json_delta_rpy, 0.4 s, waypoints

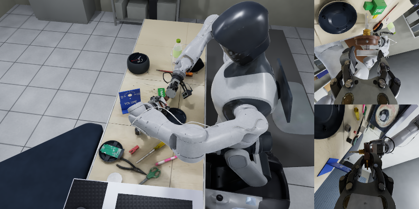R 352 -55 151, 25 95 -19, -43 28 86, 15. L 377 19 178, -33 -79 -52, 60 -60 54, 61. Camera 291 835 1122, 9 -64 -76, -99 -15 1

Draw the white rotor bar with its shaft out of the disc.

{"right": {"position": {"x": 0.5, "y": -0.4, "z": -0.8}, "rotation": {"roll": -0.1, "pitch": -0.3, "yaw": 0.3}, "grip": 0.00}, "left": {"position": {"x": -11.4, "y": 8.4, "z": 20.0}, "rotation": {"roll": -0.1, "pitch": 0.1, "yaw": 0.1}, "grip": 0.17}}
